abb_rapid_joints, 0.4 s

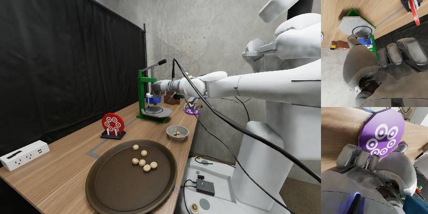R joints -92 -25 18 -120 -23 -5 41, 362 -248 20, 1 71 -70, -87 35 34, 93, tips -35 -103 244, -33 -216 245, -3 -140 142, 17 -141 135, 35 -148 125. L joints 75 74 4 -134 19 19 4, 511 170 228, 38 -32 -87, 92 7 38, 93, tips -73 113 223, -75 224 223, -30 149 127, -9 151 124, 10 157 116. Camera 279 780 407, 33 -88 -34, -94 -35 -1
T_ROB_R: MoveAbsJ [-91.6,-24.7,18.1,-119.7,-23.1,-4.5,41.4], vmax, fine, tool0;
T_ROB_R: g_MoveTo 92.9;
T_ROB_R: Set_thumb [-34.9,-103.4,243.9];
T_ROB_R: Set_index [-32.9,-216.4,245.1];
T_ROB_R: Set_middle [-3.3,-139.6,141.7];
T_ROB_R: Set_ring [16.8,-141.4,135.3];
T_ROB_R: Set_little [35.0,-147.6,124.6];
T_ROB_L: MoveAbsJ [74.9,74.0,4.0,-134.1,18.7,19.3,4.1], vmax, fine, tool0;
T_ROB_L: g_MoveTo 93.0;
T_ROB_L: Set_thumb [-73.3,113.3,222.6];
T_ROB_L: Set_index [-74.8,224.5,222.9];
T_ROB_L: Set_middle [-30.1,149.3,127.2];
T_ROB_L: Set_ring [-9.0,150.7,123.6];
T_ROB_L: Set_little [10.4,156.8,115.9];

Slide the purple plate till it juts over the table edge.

T_ROB_R: MoveAbsJ [-95.0,-24.8,19.0,-121.1,-22.2,-4.0,40.2], vmax, fine, tool0;
T_ROB_R: g_MoveTo 94.8;
T_ROB_R: Set_thumb [-34.8,-103.7,244.0];
T_ROB_R: Set_index [-32.6,-215.7,245.3];
T_ROB_L: MoveAbsJ [74.9,74.1,3.9,-134.0,18.7,19.5,4.0], vmax, fine, tool0;
T_ROB_L: g_MoveTo 95.3;
T_ROB_L: Set_thumb [-73.2,113.7,222.7];
T_ROB_L: Set_index [-74.6,223.9,223.1];
